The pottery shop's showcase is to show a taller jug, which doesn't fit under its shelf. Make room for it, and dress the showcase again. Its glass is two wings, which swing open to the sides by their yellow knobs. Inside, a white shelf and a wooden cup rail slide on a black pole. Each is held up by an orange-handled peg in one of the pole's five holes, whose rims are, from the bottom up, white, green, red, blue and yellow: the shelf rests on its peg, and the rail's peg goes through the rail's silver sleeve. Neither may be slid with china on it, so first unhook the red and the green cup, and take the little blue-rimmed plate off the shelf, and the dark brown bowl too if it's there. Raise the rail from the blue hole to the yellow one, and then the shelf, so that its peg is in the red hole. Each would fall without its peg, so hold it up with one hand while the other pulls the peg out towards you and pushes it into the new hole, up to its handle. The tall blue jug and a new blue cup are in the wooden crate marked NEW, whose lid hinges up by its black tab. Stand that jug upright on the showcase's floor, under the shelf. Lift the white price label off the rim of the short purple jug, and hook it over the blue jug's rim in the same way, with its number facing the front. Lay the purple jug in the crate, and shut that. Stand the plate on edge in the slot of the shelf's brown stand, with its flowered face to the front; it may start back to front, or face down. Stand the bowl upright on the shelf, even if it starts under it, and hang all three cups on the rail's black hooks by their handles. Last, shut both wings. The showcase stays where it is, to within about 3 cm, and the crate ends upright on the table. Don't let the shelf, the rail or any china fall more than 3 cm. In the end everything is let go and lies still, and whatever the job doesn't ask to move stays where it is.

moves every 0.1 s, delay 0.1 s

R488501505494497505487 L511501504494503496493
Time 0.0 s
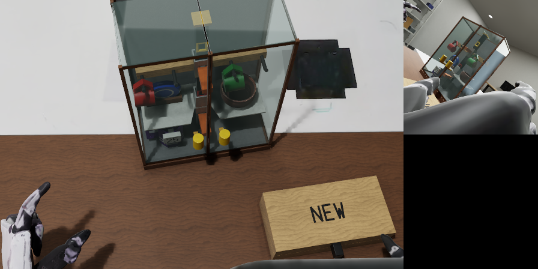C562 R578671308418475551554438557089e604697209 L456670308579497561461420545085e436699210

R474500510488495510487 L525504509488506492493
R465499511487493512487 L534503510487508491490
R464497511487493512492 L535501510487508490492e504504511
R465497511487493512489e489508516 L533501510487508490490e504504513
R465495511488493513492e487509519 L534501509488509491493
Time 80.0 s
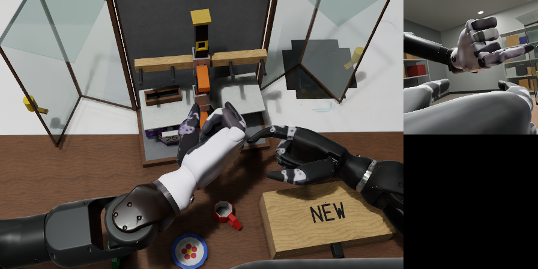C562 R528668332413458473462520590057e612677273 L508662348484508598598509515037e426660289

R501494509484507508495
R500494509483506508500
R499493509483506508500
R498492510484506508500e502495504
R496492510484505508494e503491507
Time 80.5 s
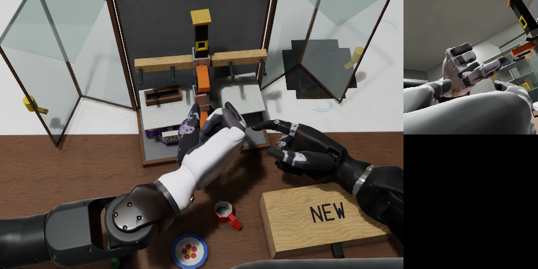C562 R528664339421439501468543585052e610679272 L508662348484508598598509515037e426660289

R494494510485504506494
R495492512485504506500
R493492512484504508500
R490490513484504509500e496491513
R488490513484503509500e496487517
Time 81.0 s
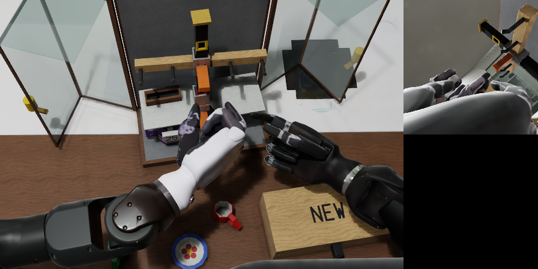C562 R526662346432433529467563570046e608678275 L508662348484508598598509515037e426660289

R485492514486502507500
R486492514488502507500
R487493510491501506500e492492514
R489494509494501504500e496489513
R491497508495501502500
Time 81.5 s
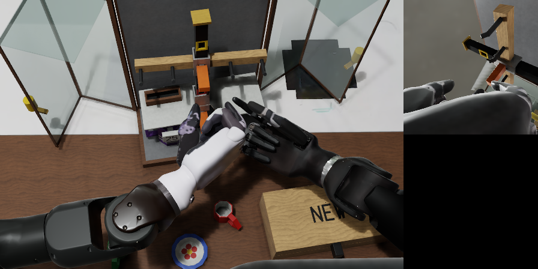C562 R520659351440433544461572557046e604675281 L508662348484508598598509515037e426660289

R493498507496500502500
R494498506496500502500
R493497506496500502500
R493497505497500503500
R494497505497501503500e496493508
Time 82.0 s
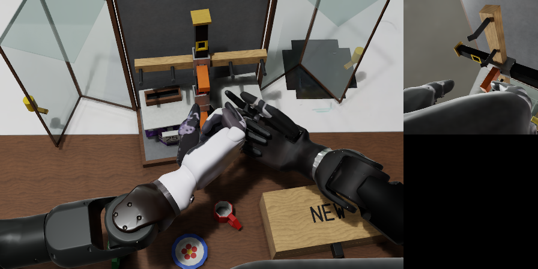C562 R518659355443435550460575552046e602673284 L508662348484508598598509515037e426660289

R495498504497501502500e499492507
R496498501
R499498500
hold
hold
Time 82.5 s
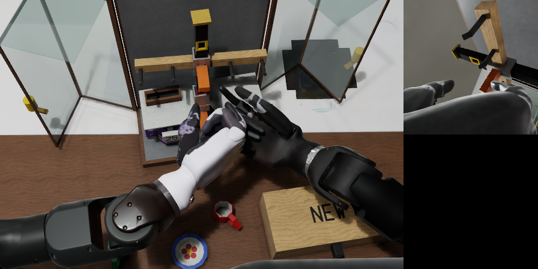C562 R516658356445435552458576550046e601672285 L508662348484508598598509515037e426661289

hold
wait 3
L499502501505501500500
L498505502510501501500
L497508502506500501500
L498509501505499501500
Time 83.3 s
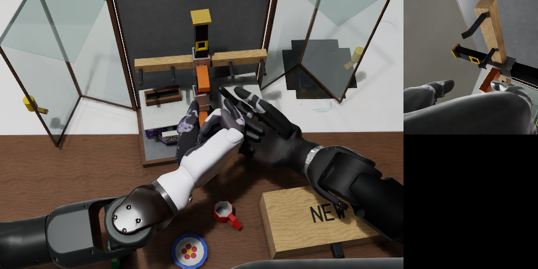C562 R516658355445435552458576550046e601672285 L507663349484500599598509516037e426662288

L500503500510500502500
L501505499506500501500
L502506499
L502501499
L502500499
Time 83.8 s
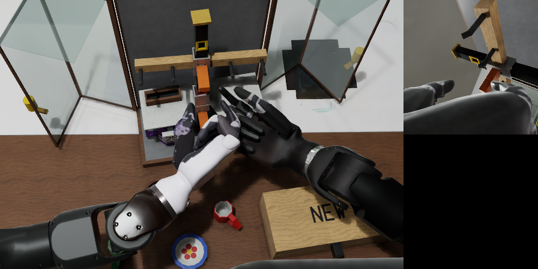C562 R516658356445435552458576550046e600672286 L506663349483491598598509518037e426664287

L502500499
L502500499
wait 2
R498500509 L500497509
R496500517 L498494517
R496498514 L498493515
R494496510 L498491513
R494497510 L498493513
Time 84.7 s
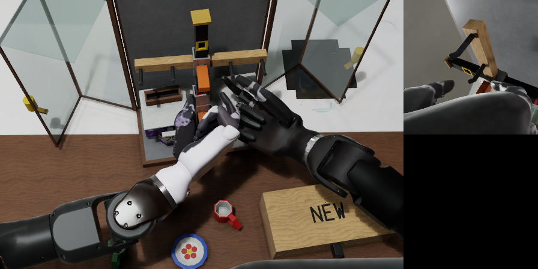C562 R516659361445436553460576551046e599670288 L506663353484491598598509517037e426663288

R495498510 L498493513
R495498508e496490509 L498493511
R496499504e499490507 L499495507
R497496504 L500496504
R498494505 L500498502
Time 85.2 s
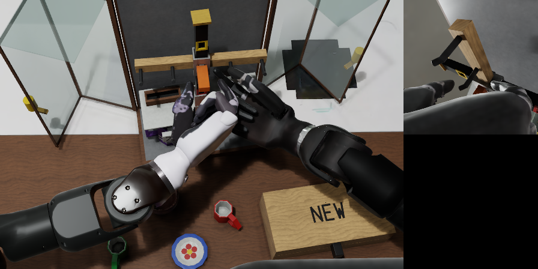C562 R514658365445436553459576550046e596667291 L505661358483490598598510518037e427661289

R498493506 L500498501
R498493505
R499494503 Le500504498
R499496501 L500498500500500500472e500504497
R499497500e501495503 L500500500500500500472
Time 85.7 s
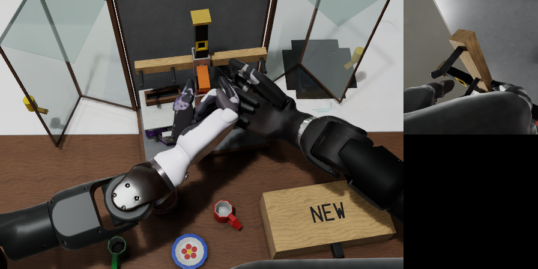C562 R515657367445436553460577550046e596665293 L505660358483490598598508518017e427661289

R499498499e501495502 L500502499499501501493
R499498499
R499498500
hold
hold
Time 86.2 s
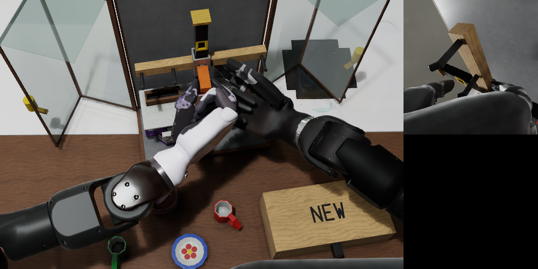C562 R514657367445436553459576550046e596664293 L505660358484490598598509517015e427662289

hold
hold
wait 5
L502500493
L503500486
L503499482
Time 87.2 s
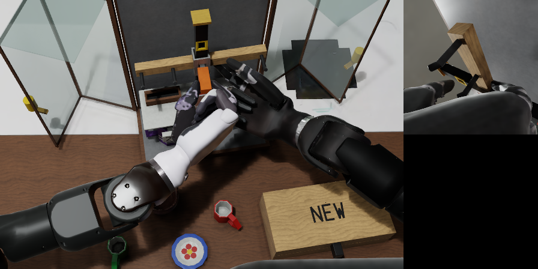C562 R514657367445435553459576550046e596664294 L506660356484491598598509517015e427662289

L503500482
Re503495502 L502500482
Re503494502 L502500482
L499491490
L498483498
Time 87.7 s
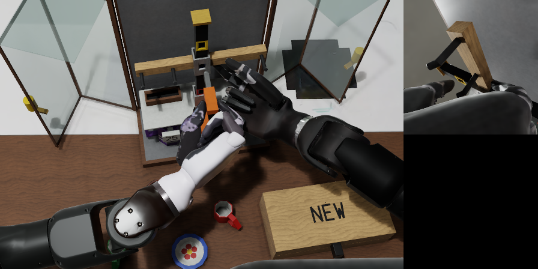C562 R513657367445435553459576550046e596662294 L508660347486492599598509515015e426663288

R500492499 L497476502
R501484499 L497472503
R501478500 L498471503
R501476502 L498472503
R501481502 L498481502
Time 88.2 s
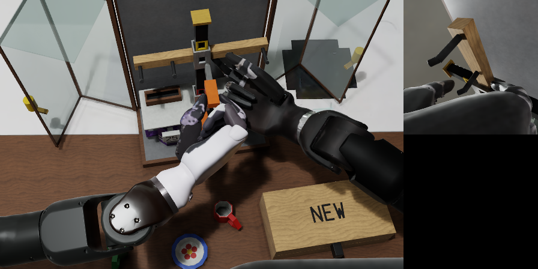C562 R513650366444435552458576549046e597660295 L508651347486493599598510515015e425658290

R501487502 L497490502
R502491502 L497496502
R502492502 L496498503
R502492502 L497498503e498491503
R501493501 L497498503e498490504
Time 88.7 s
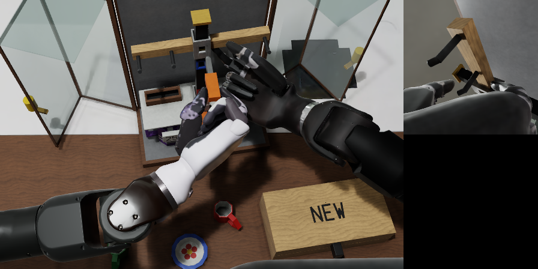C562 R513645367444435552458576550046e597657296 L508648347485492599598509516015e425656291

R501496501 L498497502
R501498502
R502500502
R502501502
R502501502
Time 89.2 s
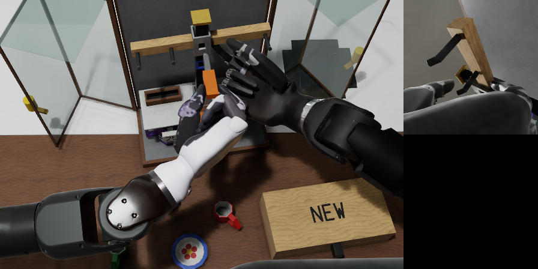C562 R513644366444435552458576550046e598656296 L508647347485491598598509516015e425654291

R502501502
hold
hold
R501502501 L500501500500498500490
R500504500 L500501500501496500490
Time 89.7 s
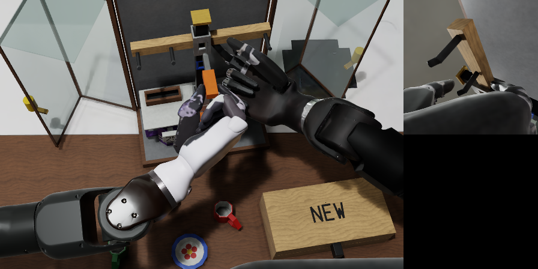C562 R513644367445435552458576550046e598656296 L507647348483491598598509518015e425654292

R500504500 L502500499
R500503500 L504501498
R499502500 L502500501
R499502499 L501500504
R499502499 L501500505
